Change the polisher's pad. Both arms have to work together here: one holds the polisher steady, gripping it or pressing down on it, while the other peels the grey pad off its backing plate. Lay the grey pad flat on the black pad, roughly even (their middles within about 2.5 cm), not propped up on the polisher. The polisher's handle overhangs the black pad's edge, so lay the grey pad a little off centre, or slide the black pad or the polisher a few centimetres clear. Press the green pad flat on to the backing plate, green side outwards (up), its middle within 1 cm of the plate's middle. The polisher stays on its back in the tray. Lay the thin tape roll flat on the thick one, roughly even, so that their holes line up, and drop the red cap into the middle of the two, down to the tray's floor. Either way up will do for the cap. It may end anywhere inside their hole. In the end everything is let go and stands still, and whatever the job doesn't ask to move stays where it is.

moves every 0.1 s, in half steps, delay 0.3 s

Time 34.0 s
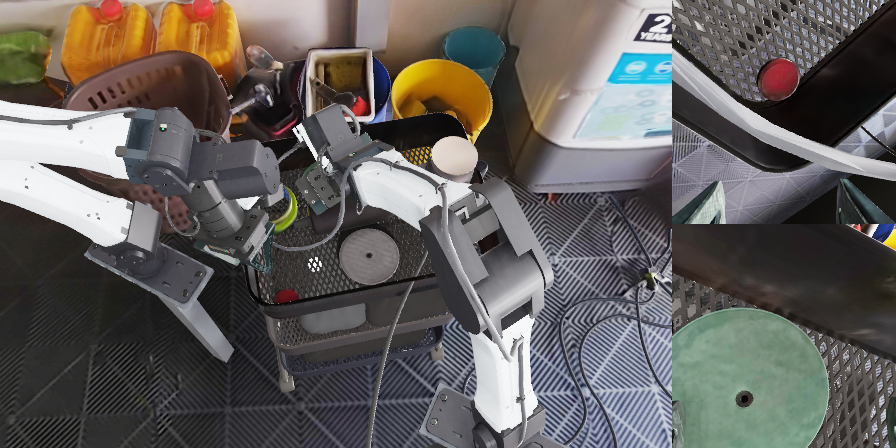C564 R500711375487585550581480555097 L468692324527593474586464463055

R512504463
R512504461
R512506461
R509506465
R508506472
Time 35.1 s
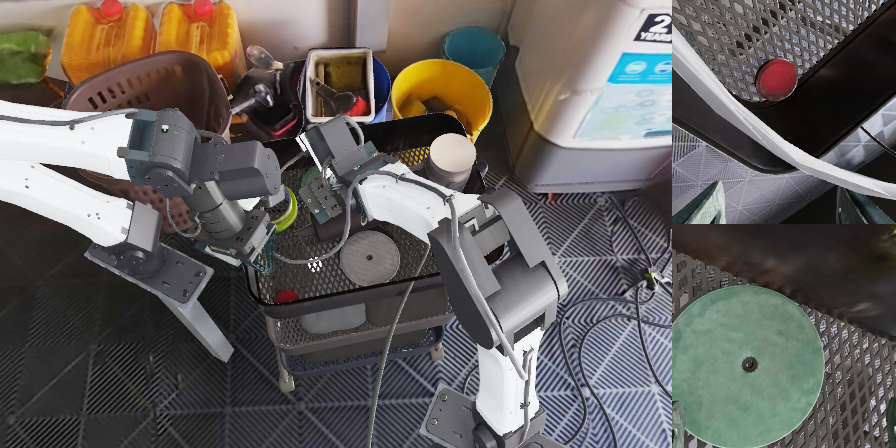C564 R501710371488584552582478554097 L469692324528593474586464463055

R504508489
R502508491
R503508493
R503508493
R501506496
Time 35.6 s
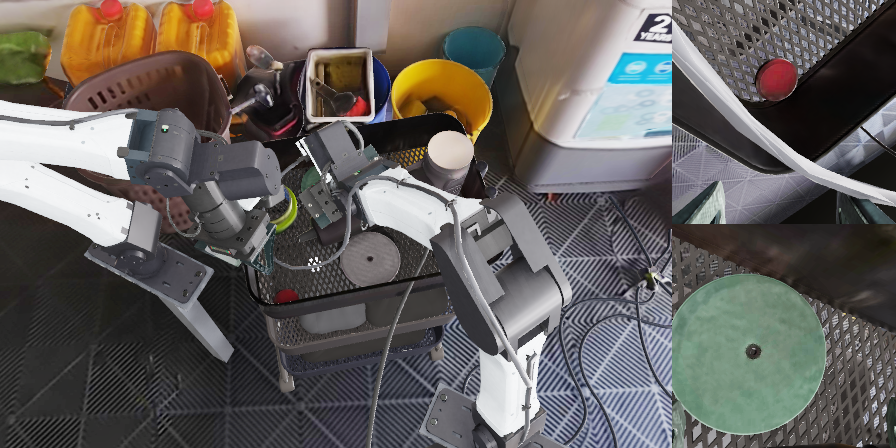C564 R501710369489585552581477554097 L469692324528593474586464463055

R502506498
R502506498
R502504498
R500504498
R500504500
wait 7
R491502516491514506500
R483500534484526510500
R476498552477538515500
R472490561478546521500
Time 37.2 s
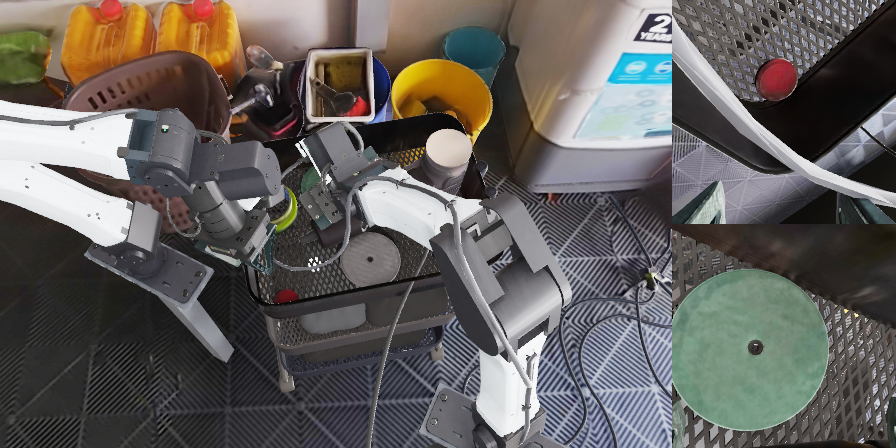C564 R501710369489585551581478554097 L469692324528593474586464463055

R469472566483552524500
R471462574485556526500
R476468569487552525500
R480478558487548523500
R491500535491536516500
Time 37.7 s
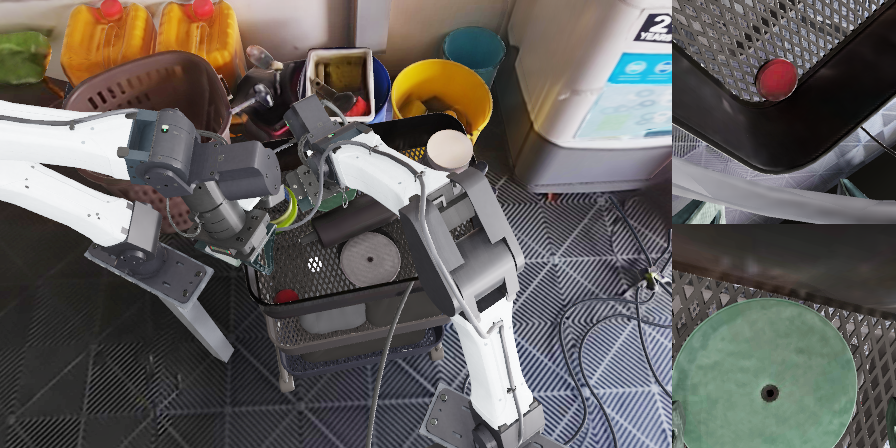C564 R496714377495594535592491538097 L469692324528593474586464463055

R495512526499526513500
R497514515504516511500
R496510519510512510500
R493504524513510512500
R490494529515508511500
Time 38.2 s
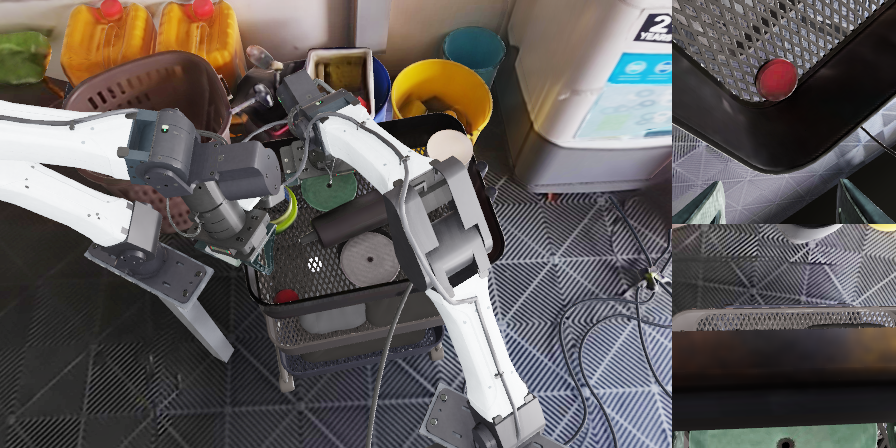C564 R495718379496597525598498521097 L469692324528593474586464463055

R491496524515508511500
R492500522514508509500
R492500522512508510500
R494504520510508508500
R497508517510508508500
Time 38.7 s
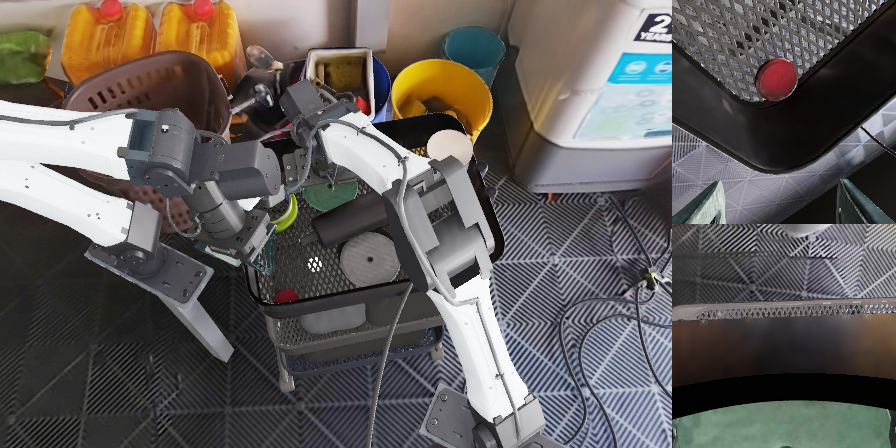C564 R495720379495596527598499520098 L469692324528593474586464463055

R497512513508508509500
R497512513508508507500
R497512513505508505500
R499510513505508505500
R497510513505506505500
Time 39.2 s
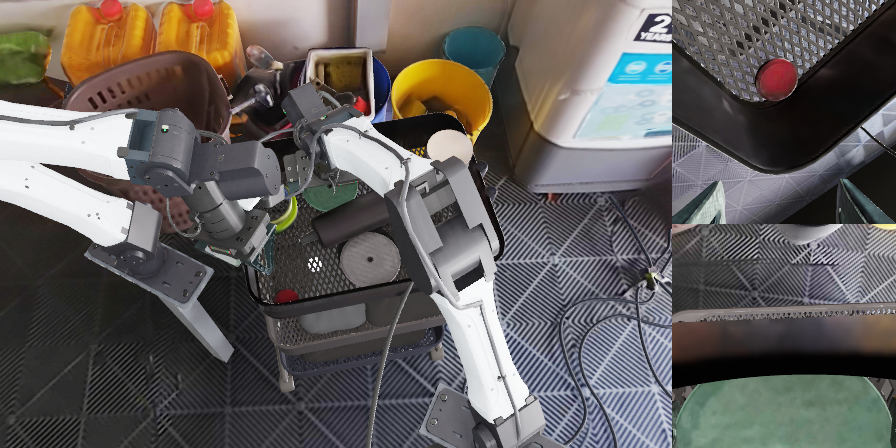C564 R495721379494596529598500520099 L469692324528593474586464463055

R497510513505506505500
R497510513503506505500
R498508511503506505500
R498508511503506505500
R499508513503506503500
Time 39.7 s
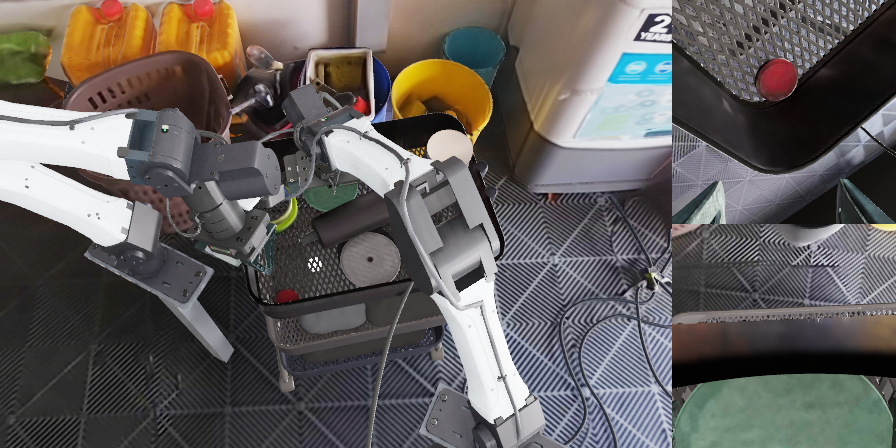C564 R495721379494595529598500519099 L469692324528593474586464463055

R499508513503506503500
R499508513503506503500
R498508511503506503500
R496508509
R496506509
R495506507
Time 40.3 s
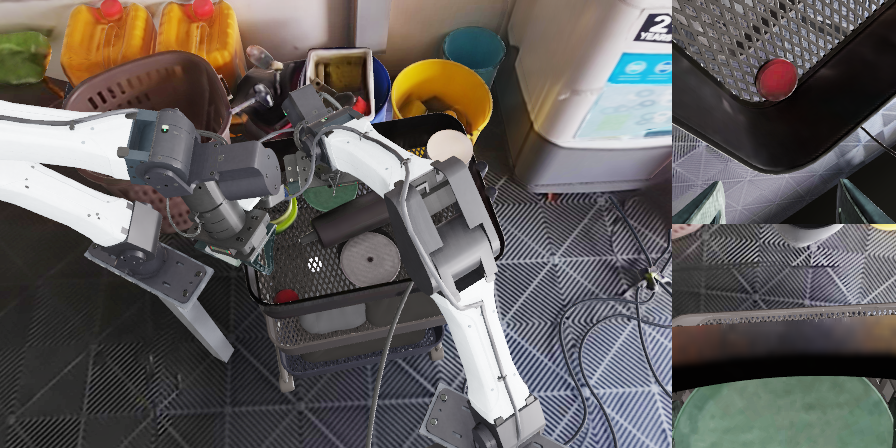C564 R495721379494595530598501518099 L469692324528593474586464463055

R495506507
R495506507
R495506507
R495506507
R495506507
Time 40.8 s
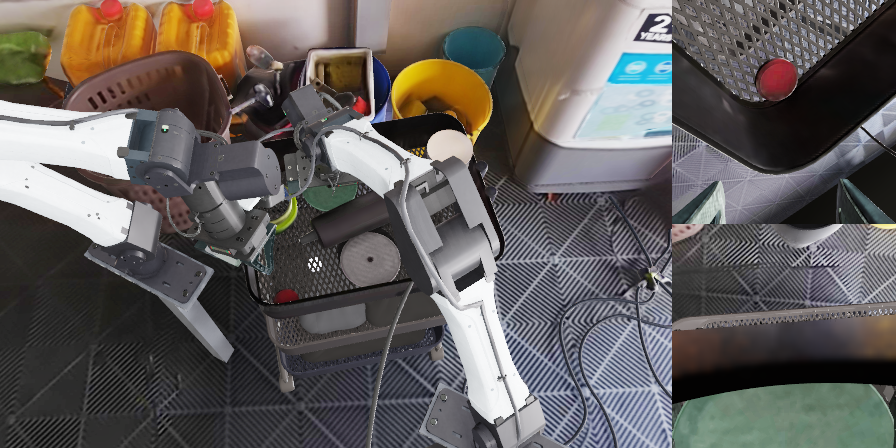C564 R495721379494595530599501516099 L469692324528593474586464463055

R495506507
R495506507
R495506507
R498500509
R499492513
R497494517
R497496523
R497496525
R498496521
R499496516
R499496515
R499496515
R499496515
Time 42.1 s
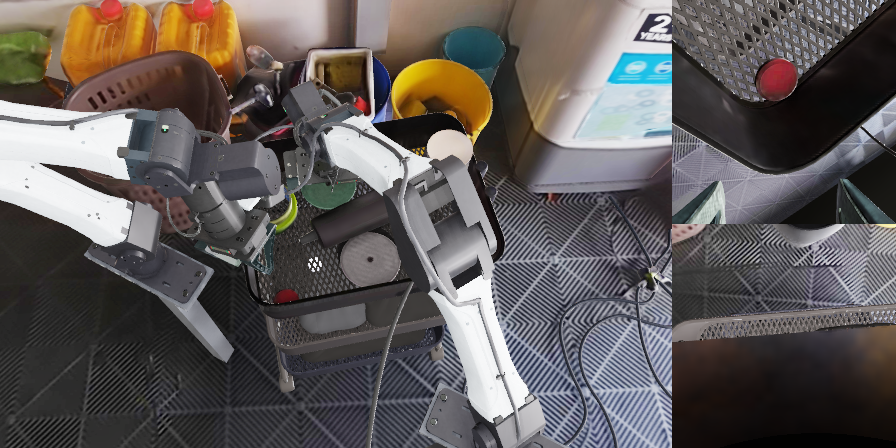C564 R495721380493595529599502516099 L469692324528593474586464463055

R499496515
R499496515
R499496515
R499496515
R499496515
R499496515
R499496515
R499496515
R498494519
R497494523
R496492528
R498492529
R498492529506498501500
R498492527508498500500
R498492529510498500500
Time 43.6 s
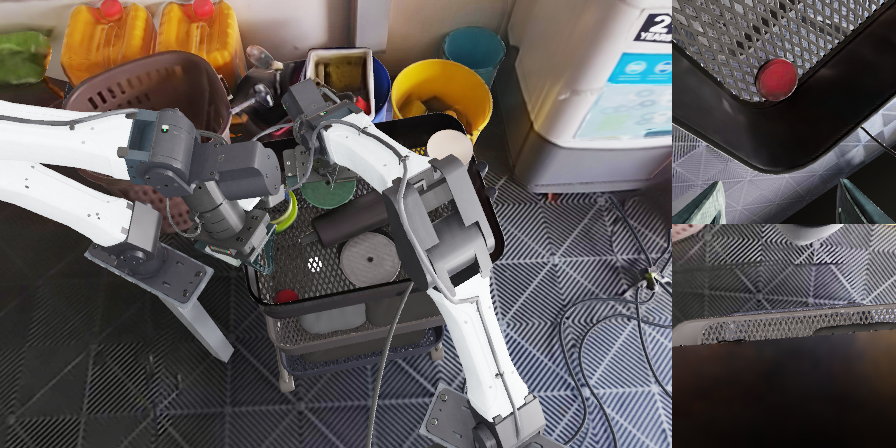C564 R495721381493596527599503516099 L469692324528593474586464463055

R498492529510498500500
R498490529510498500500
R498490529510498500500
R498492529510498500500
R498490529512498499500
R498490529512498499500
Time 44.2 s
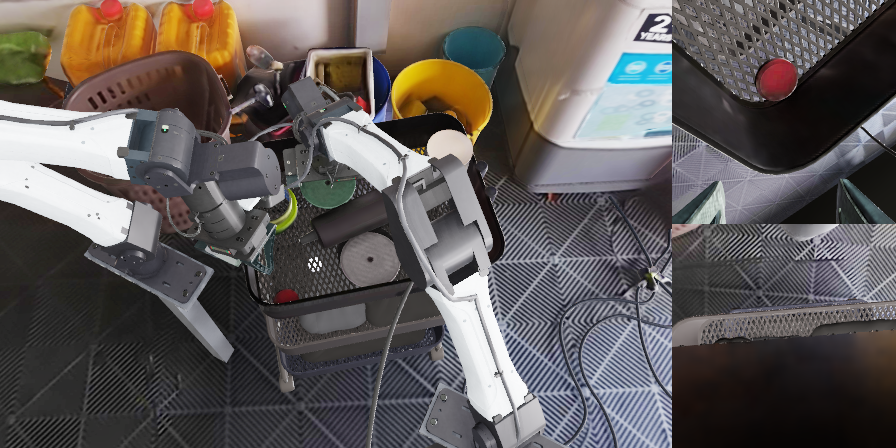C564 R495721381493596526599503516099 L469692324528593474586464463055

R498490529512498499500
R498490529512498499500
R498490529512498499500
R498492529512498499500
R495484544512498499500
R492478559512498499500
R489470574513498501500
R489464584515498501500
R500466557510498500500
R498466558517504503500
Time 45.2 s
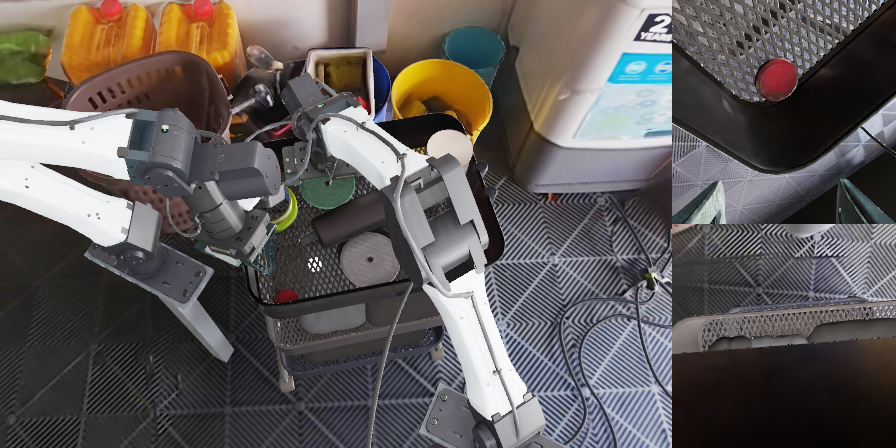C564 R493721385493596526599503517098 L469692324528593474586464463055

R500472547524508507500
R502476538526508507500
R504480530526508507500
R504480528523506503500
R506482519518504500500
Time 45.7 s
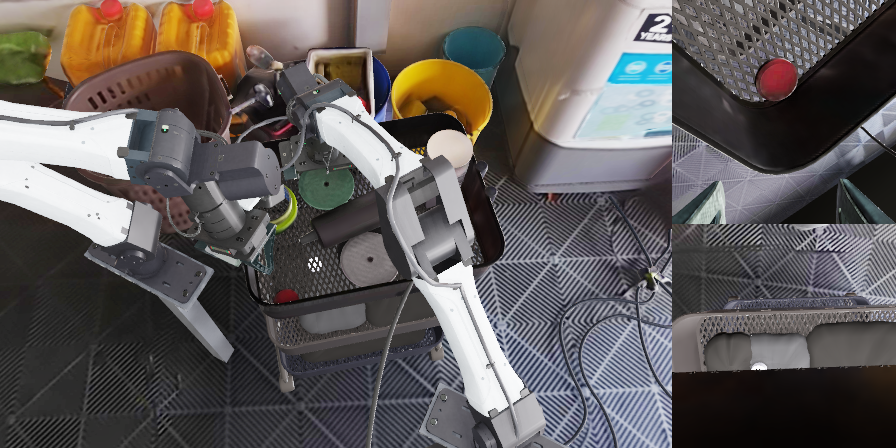C564 R493721384493598521598502520098 L469692324528593474586464463055

R507486513515502501500
R508488507510502500500
R508490500508502500500
R509492496
R510494490
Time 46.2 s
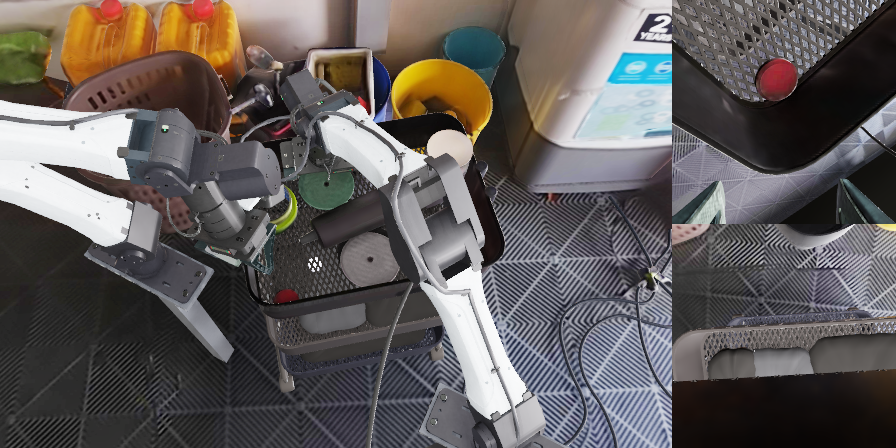C564 R493721385492596528598503518098 L469692324528593474586464463055

R510494492
R510494492
R510496492
R510496492
R510496492
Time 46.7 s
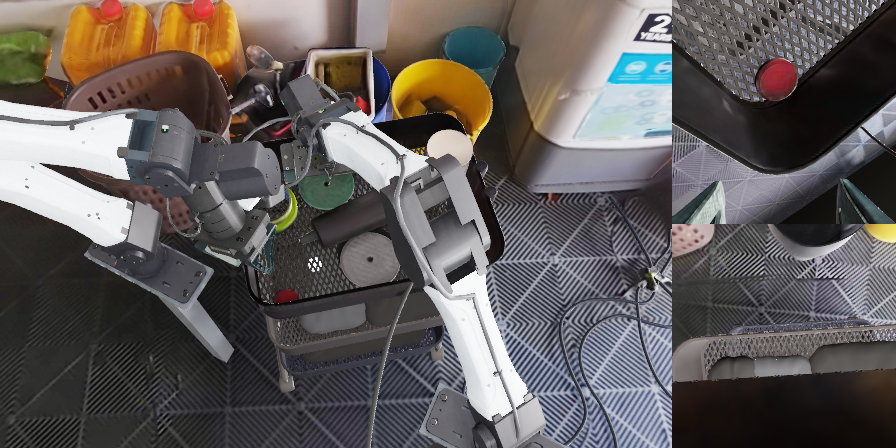C564 R493721385492594532598503517098 L469692324528593474586464463055

R510494492
R510496492
R510496492
R510496492
R510494492
R510496492
R510496492
R510496492
R509496486
R510496479
R509498476
R510496478495500497500
R508496480493500497500
R508496480493500497500
R510496479491500496500
R512498479491500496500
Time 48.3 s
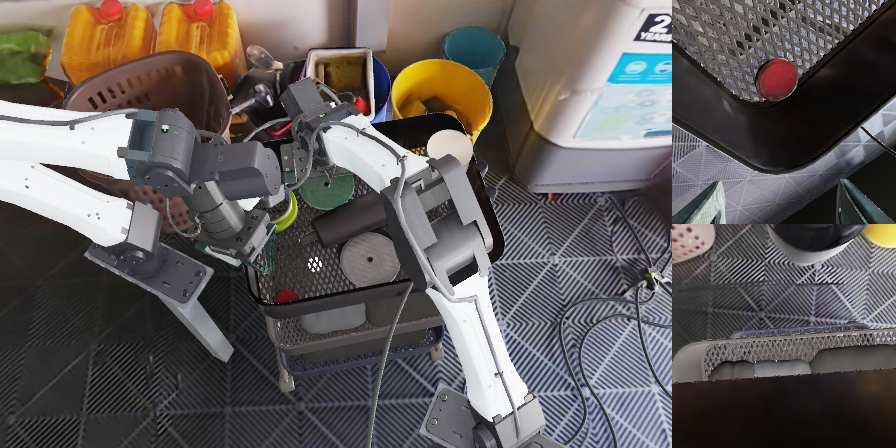C564 R493721385491593535599503517098 L469692324528593474586464463055

R512498479491500496500
R510496481493500495500
R508496482493500497500
R510496481493500497500
R510496481493500497500
R509496484493500497500
R506496491
R503496495
R500496500
R500496502
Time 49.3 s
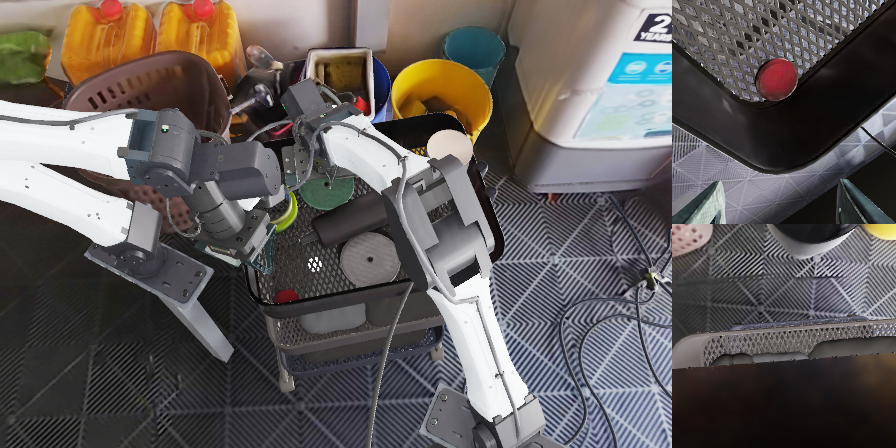C564 R494721383492594532599503516098 L469692324528593474586464463055

R500496502
R501496504
R501496504
R499496504
R499496504
R499496504
R499496504
R499496504502498500495
R497496505502498500495
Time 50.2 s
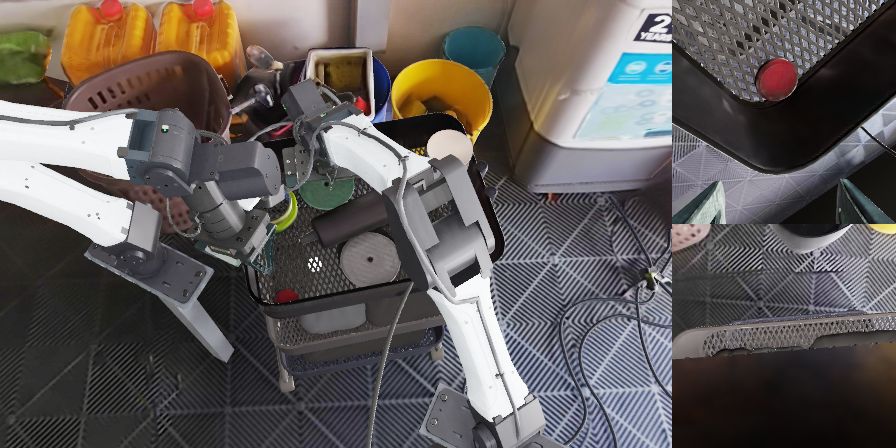C564 R494721382492595531599503516098 L469692324528593474586464463055

R497496507504500499492
R498496509504500499492
R500496508504500501495
R498496511504500501495
R498498509504500501506
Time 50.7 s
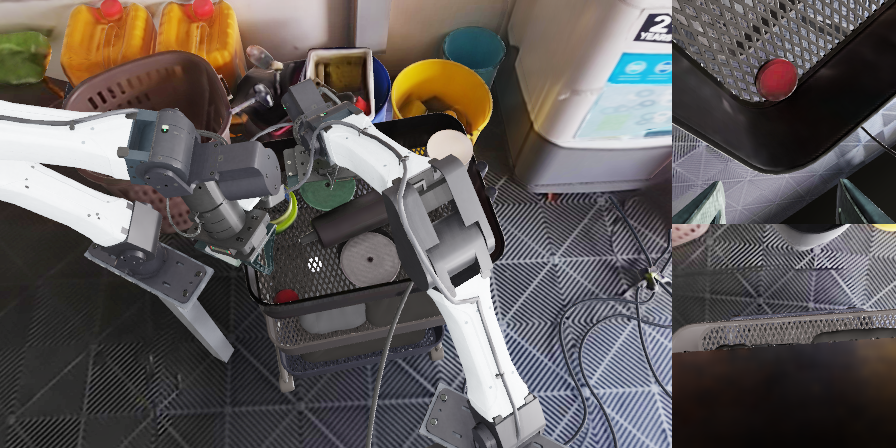C564 R494721382492595530599503517095 L469692324528593474586464463055

R498496509
R498496509
R498496509
R497498507
R497498507
R499498504
R499498504
R499498504
R499498504
R499498504
R499498504
R499498504
R499498504
R499498504
R499498504
R500472500
R499444496
R500416498
R498388498
R492366502505502505500
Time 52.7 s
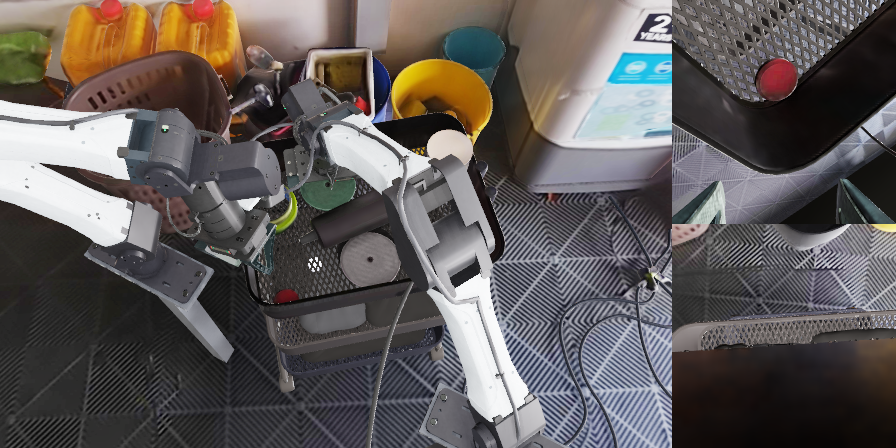C564 R495721381494595530599501517094 L469692324528593474586464463055

R493382497504500507500
R505382495504500507500 L516506507498494509500
R517384492501500506500 L530510514494488520500
R520384496501500506500 L540510516493484524500
R542388503502500508500 L543508517492480522500
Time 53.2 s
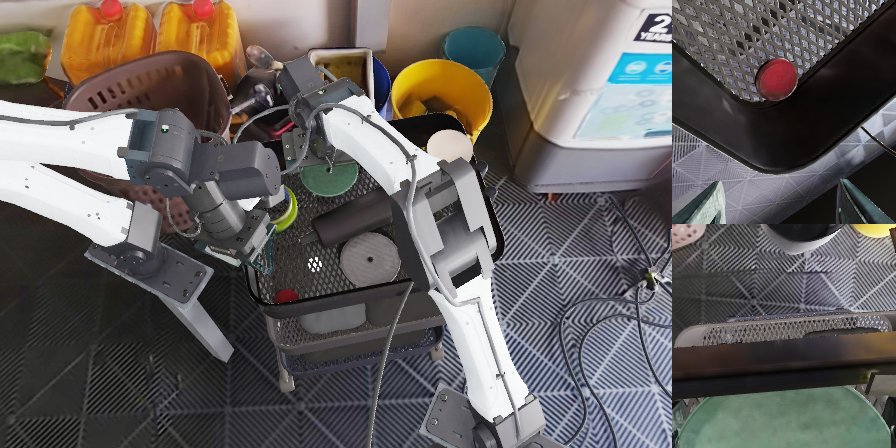C564 R495709383496595530599499517094 L469692324527593474586465463055

R562402505502498508500 L538506514492480520500
R579414504502498508500 L538504514490478521500
R579418508502496510500 L529514510489476525500
R573422505502494510500 L515522505489476527500
R568430502500492510500 L506526501490476529500
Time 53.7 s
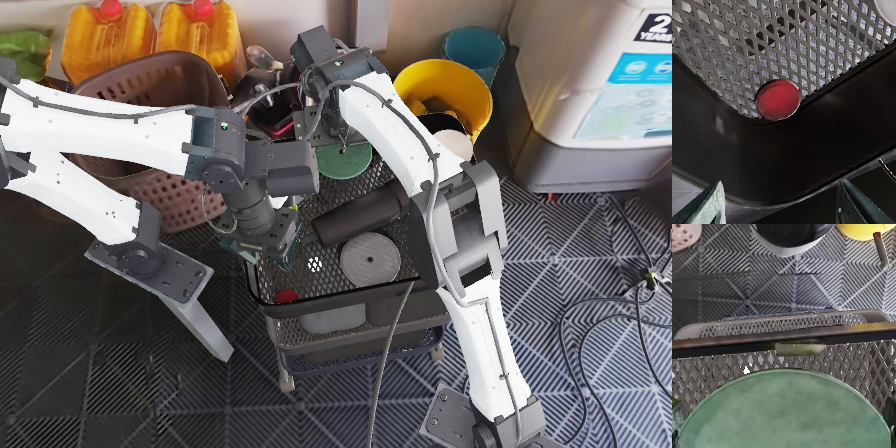C564 R505696385497595530599498515094 L477696327513595473594479472055

R543440499500492510500 L504518499492480522500
R543434501504492511500 L500520498492478522500
R542428505506492511500 L497524497492478522500
R542428505506492511500 L497526495493478524500
R538426506507494513500 L499526496492480522500
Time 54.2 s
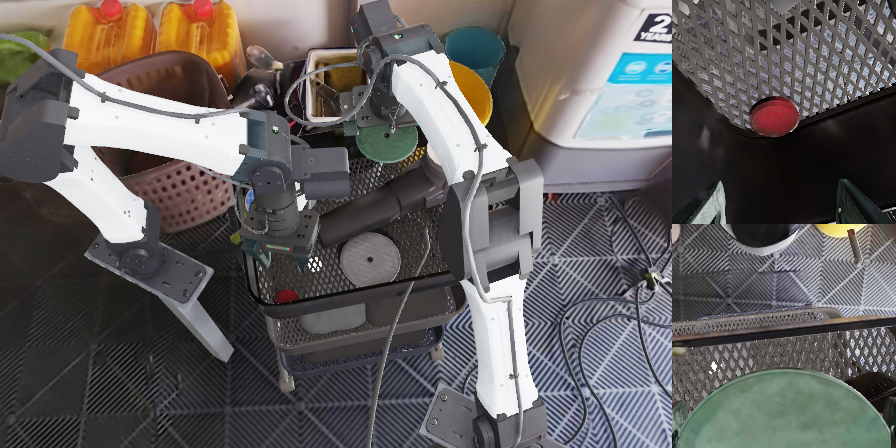C564 R521691388499596528599497513094 L479702327502595470598492482055

R525436501507494513500 L502514498495482513500
R516452499506494511500 L504504499495486507500
R509462496506494511500 L504498501497490505500
R507464496506494511500 L502498502497492505500
R505466497506494511500 L500498502497492505500
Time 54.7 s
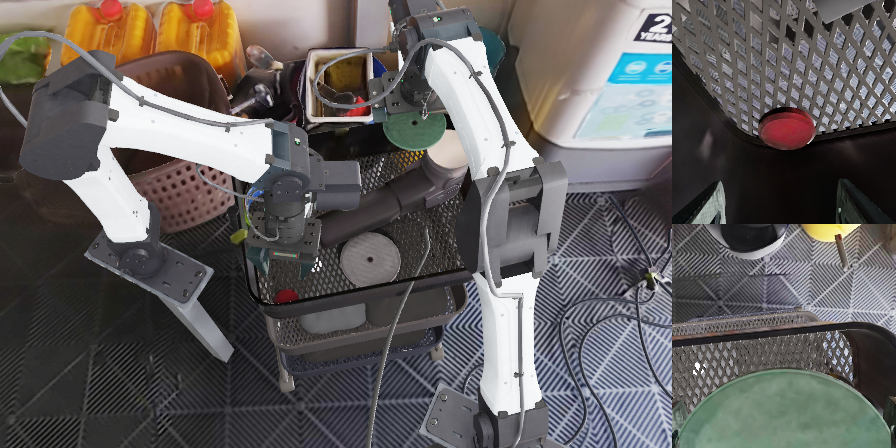C564 R532686390498596528599498514094 L478707326494594467599503490055

R506464501506496511500 L500496502498492502500
R504464501509496512500 L500496502498494502500
R502466502509496512500
R502468500509496512500
R496462501509496512500 L496500499
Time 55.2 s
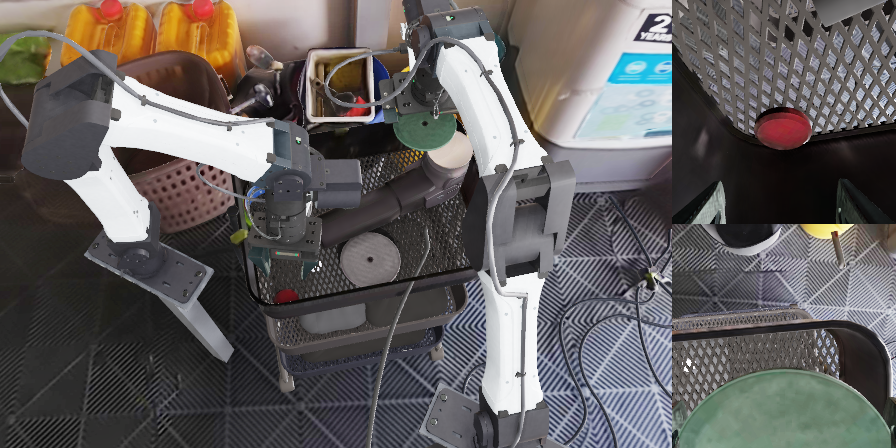C564 R535687391498596527599498515094 L479707326494594466600504493055

R492458500509496512500 L494502499
R488456501511496512500 L494502499
R485456499511496512500 L496502499
R485456499511498512500
R487456499508498510500
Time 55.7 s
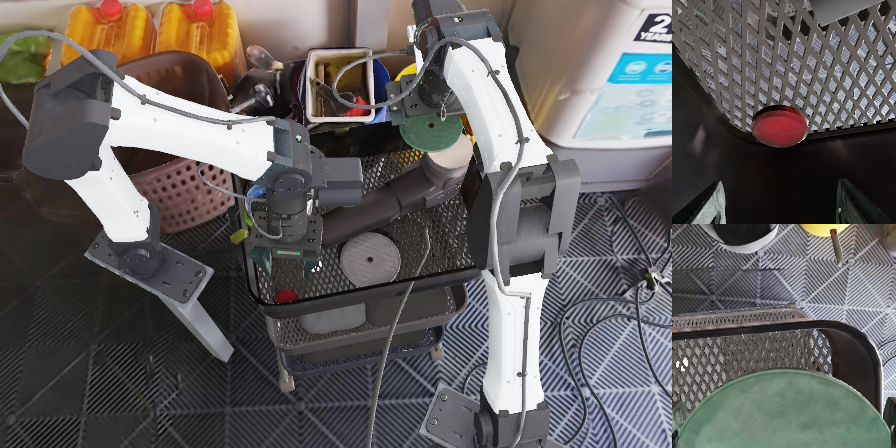C564 R537689391498596527599498516094 L479707326494594466600504494055

R487460499508498509500
R492474500506498507500
R496486501
R498496502
hold
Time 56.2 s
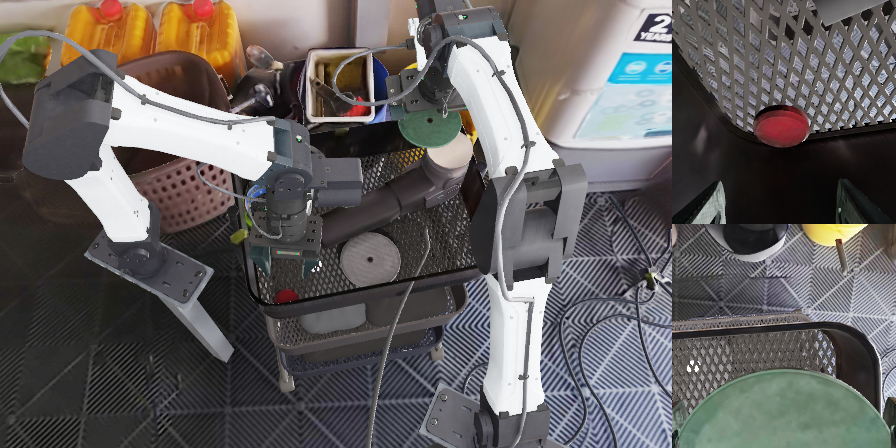C564 R536684390494595530599501517094 L479707326494594466600504494055

hold
hold
R522502487 L496526493
R537502474 L495546487
R539502471 L497548488
R537500474 L507540486
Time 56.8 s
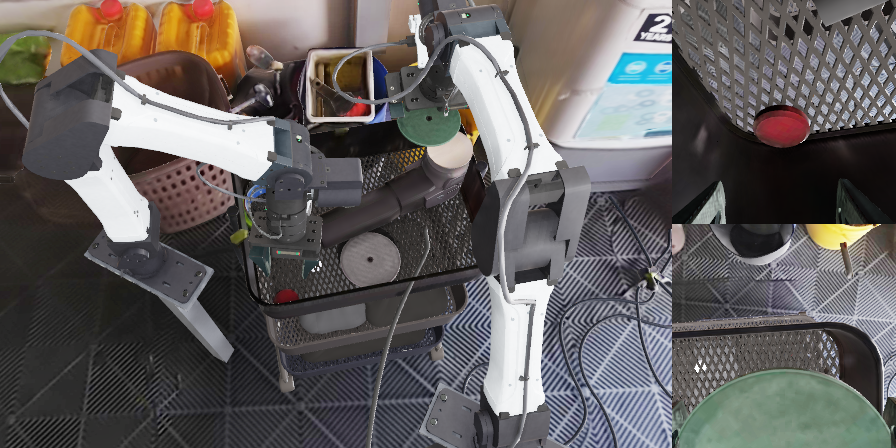C564 R536683390492595531598503517094 L479707326494594465600505494055

R526504480 L518532488500500492500
R523514475 L516530486500500492500
R519514482 L512524489501500494500
R510518490 L510520490501500494500
R503522493 L510518490501500494500
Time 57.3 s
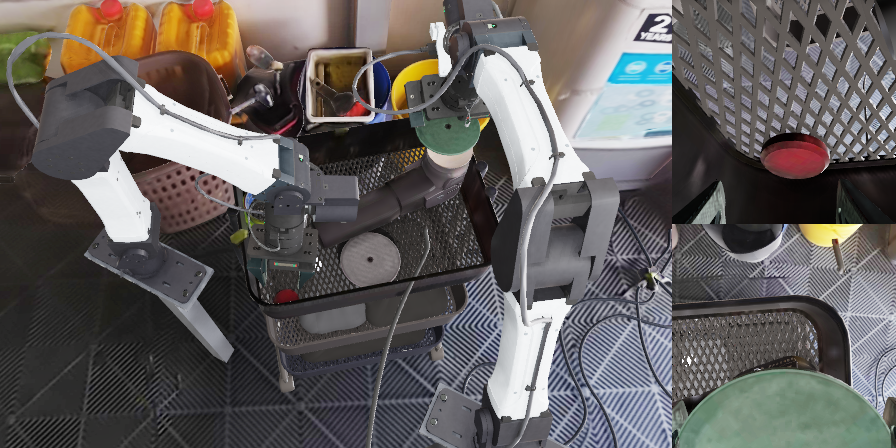C564 R544682385493595531599502516094 L477715324491593466600508494055

R501526494 L508520490
R501526496 L508520490
R500524498 L509518492
R498522498 L508518490
R498516498 L507514492
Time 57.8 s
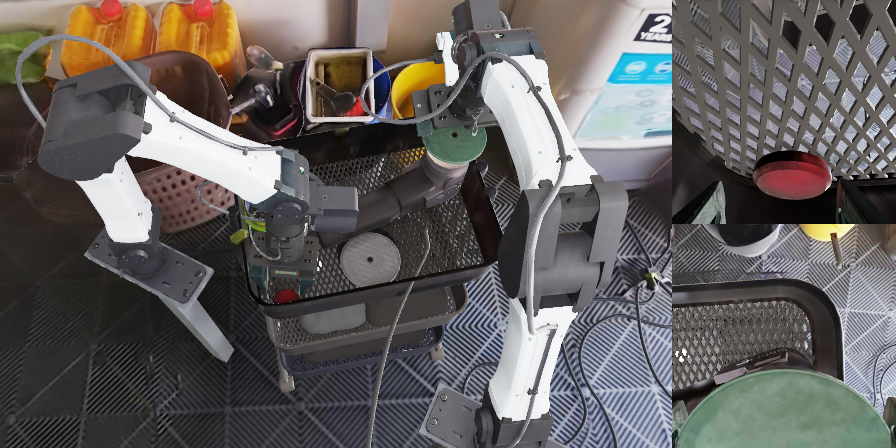C564 R545686383493595530599502517094 L477719323492594466600507494055

R498510498 L507510494
R498506498 L507506496
R498506498 L507504496
R497506497 L505502497
R497506497 L503502495
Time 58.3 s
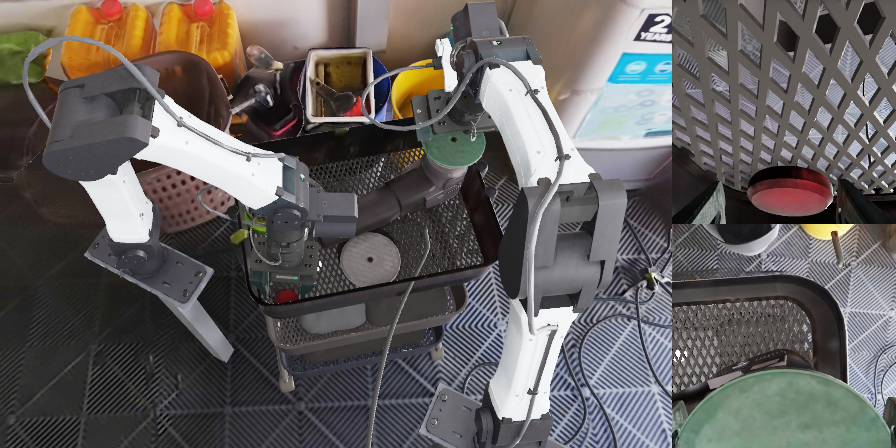C564 R545688384493595531599502517094 L477721322492594466600506495055

R499504496 L503502495
L502502498
hold
hold
hold
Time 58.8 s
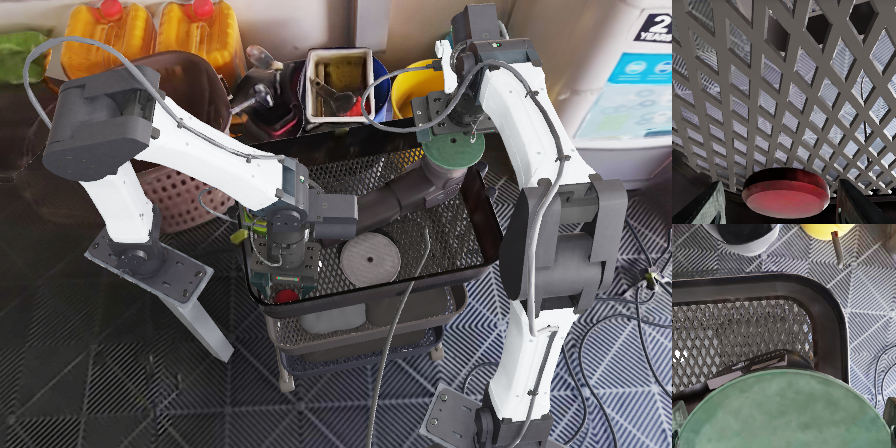C564 R545688383493595531599502517094 L478721321493594466600505494055

hold
L500500500500500500495
L500500500500500500495
L500498500500500500492
L500498500500500500492
L500500500500500500492
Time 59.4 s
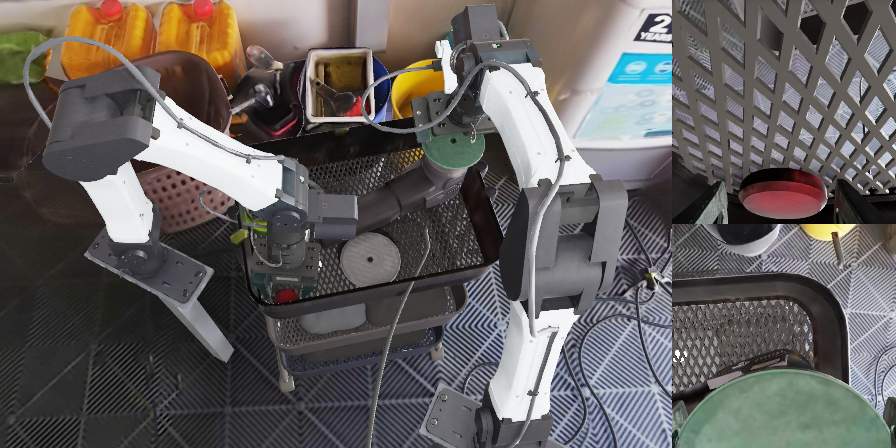C564 R545688383492595531599502517094 L478721321493594466600505494052

L500500500500500500492
L500500500500500500492
L500498500500500500492
L500500500500500500492
L500500500500500500495
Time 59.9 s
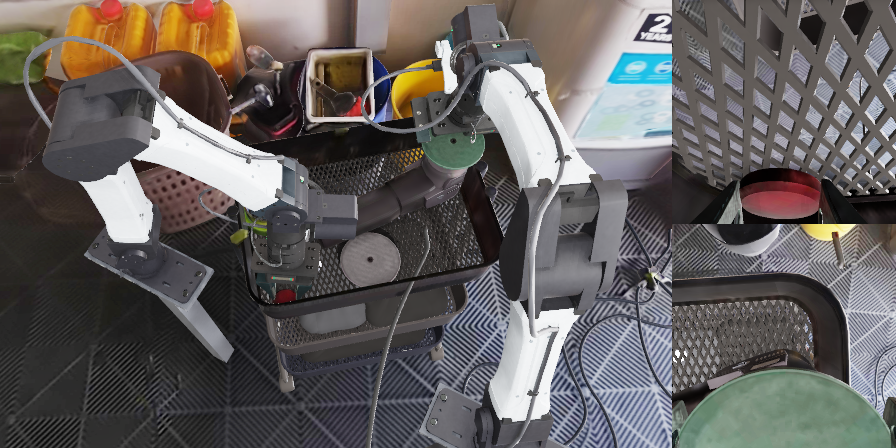C564 R545688383492595531599502517094 L478721321493594466600505494036

L500500500500500500495
R500504500 L501472512500504500506
R498510500 L501444524500506500500
R498508500 L503442524502508498500
R498508502 L502430536503518493500
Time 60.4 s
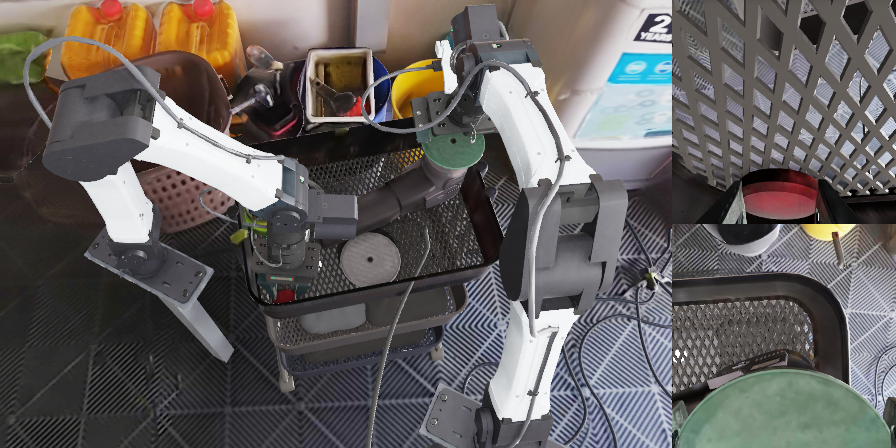C564 R545688383492595531599502517094 L478721321493594466600505494035

R500508502 L490426547505530495500
R500510502 L487428552507534494500
R500512500 L481438565509538494500
R500512500 L472448578509542496500
R500514498 L468456589511544496500
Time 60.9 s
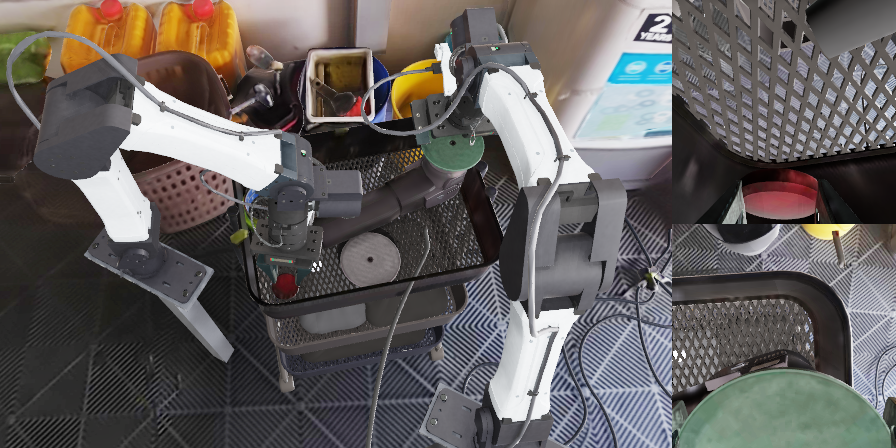C564 R545690383492595531599502517094 L479710327493594466599503486035

R502516498 L469458595511546494500
R501520496 L469460593511548494500
R501524496 L469460595511548494500
R501524494 L478468568509540494500
R501524496494502499500 L476474571509542494500
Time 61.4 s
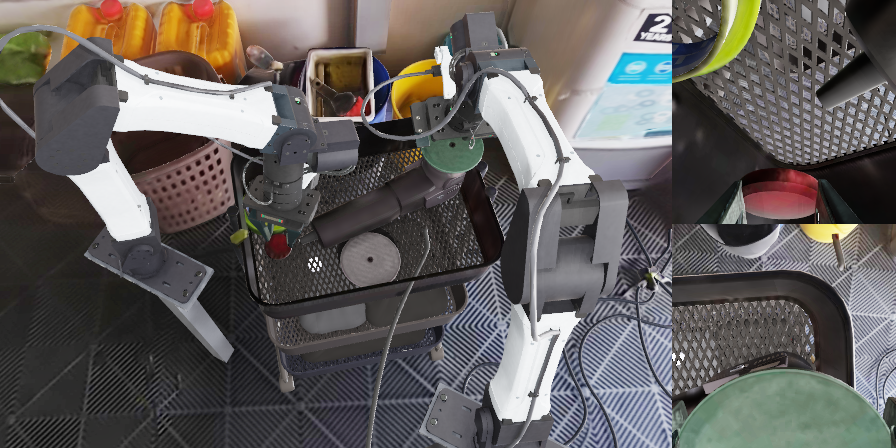C564 R545691383492594532598502517094 L476704341490595471595501469035

R501524494494502499500 L475480575509546496500
R501524496494502499500 L478482580511542494500
R501524496492502500500 L485504563511542496500
R501524496492502500500 L488524539510540498500
R501522496494502499500 L494536528508534498500
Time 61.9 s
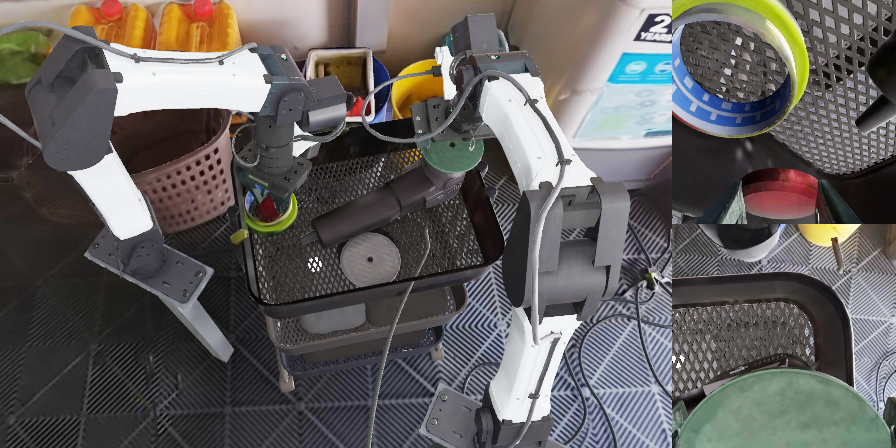C564 R545691383492594534598502517094 L472700357489597478586498448035

R501522494494500499500 L495538526508528498500
R501522496494500499500 L499532525507522496500
R501522496494500499500 L501526524509518494500
R501520494494500499500 L501520522507514496500
R499514496494500499500 L502514520507510496500
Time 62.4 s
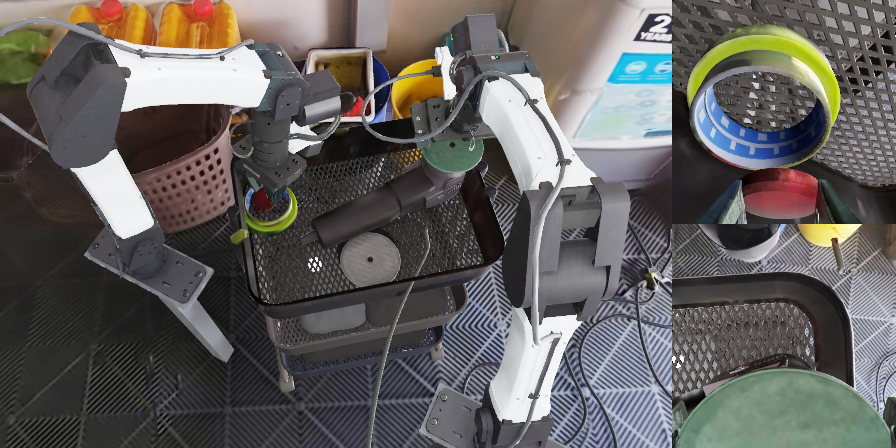C564 R545691383492594534598502517094 L469705360487597482575498433035

R500506498494500499500 L504508520505508497500
R498500502494500499500 L501506516504506499500
R498498502494500499500 L499504515
L499504515
L499502515
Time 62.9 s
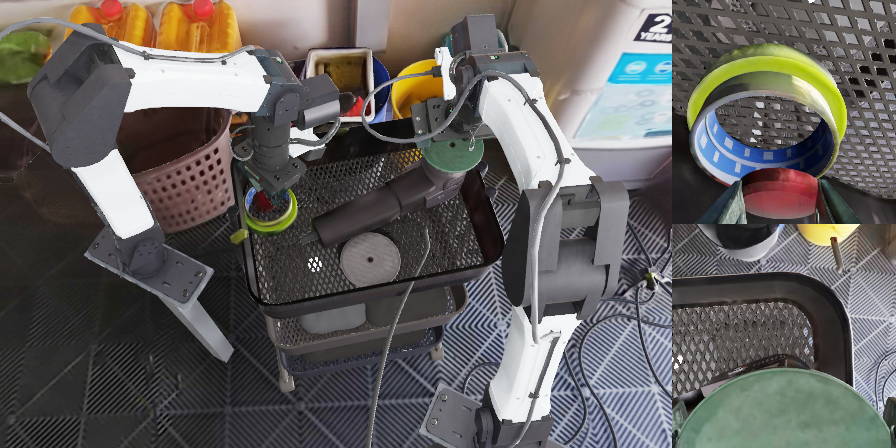C564 R546691383493594533599502517094 L470707362488598484571497430035

L499502513
L500500508
L501500504
hold
hold
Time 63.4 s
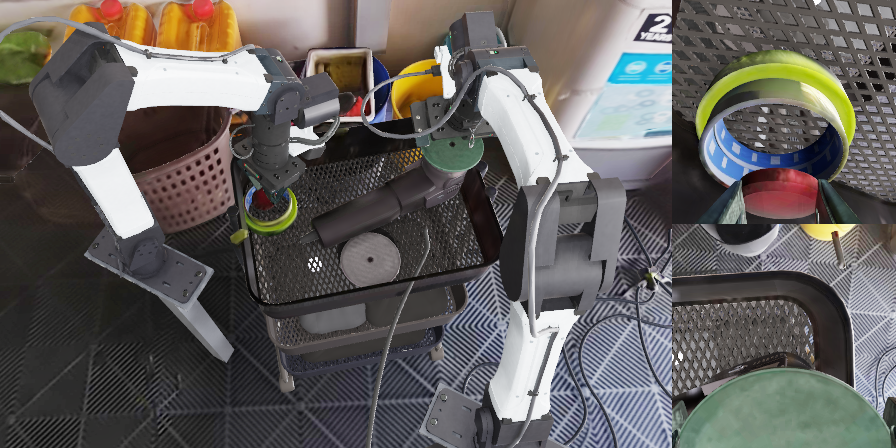C564 R545691383493595531599502517094 L469708363487598486570499429035

hold
hold
R502498502500500500514
hold
hold
R500488502
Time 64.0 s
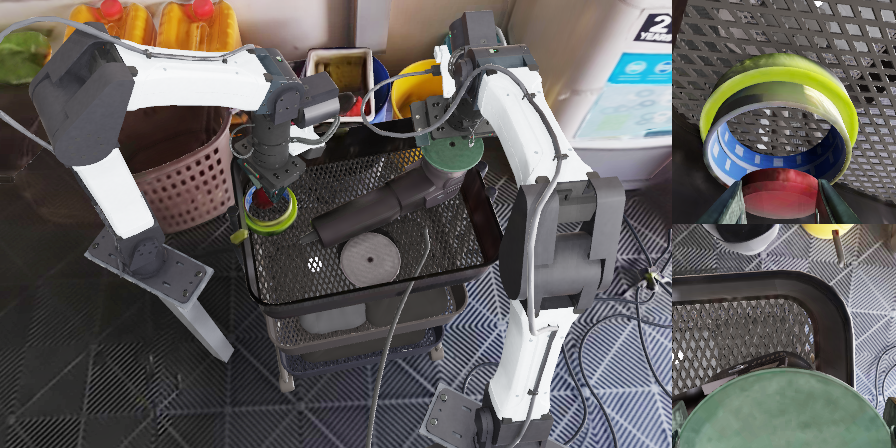C564 R545691383493595531599502517095 L469708363487598486570499428035

R500482502
R500484502
R500476510515500501500 L498514500
R499470516525500501500 L494528499
R498446521527500502500 L494536499
R497424525525500503500 L494536499
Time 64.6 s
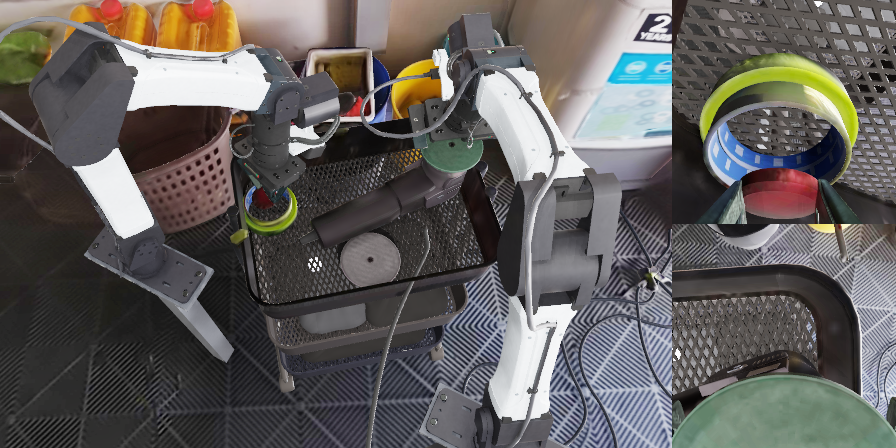C564 R545693383492596529599503517098 L470708363487598486570499428035

R501402524521500502500 L498530500
R502386520516500501500 L500526502
R519410486510500500500 L498518500
R536446449500500500500 L498512500
R547478424494500499500 L496506499
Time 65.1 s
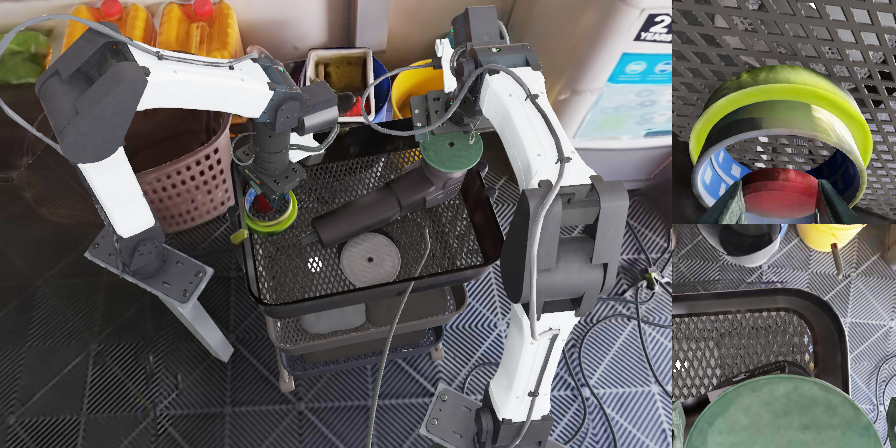C564 R545684386492592537599502517098 L469714363487598486570499429035

R554484419494500499500 L493504497
R547480424498496500500 L493504497
R539478432500494500500 L493504497
R525480454502494502500 L498502498
R520482461502494502500
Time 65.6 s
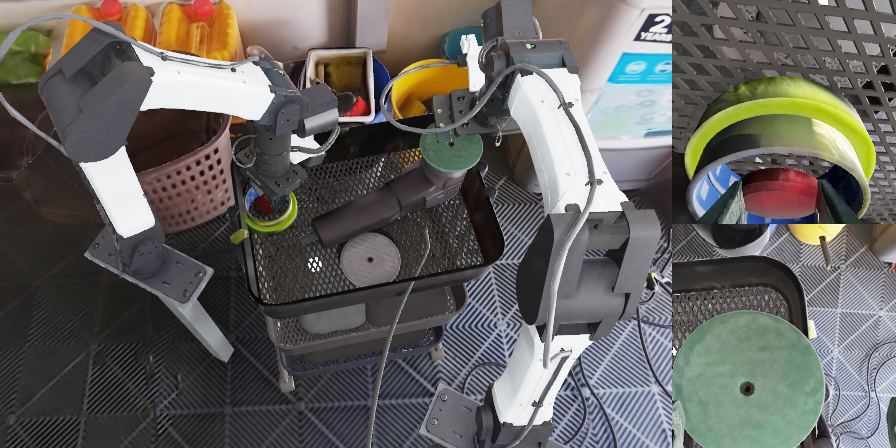C564 R554679375494594533599502514098 L469715364488598486570499429035

R517486464
R517488464500496502500
R515486466
R511484473
R507488476
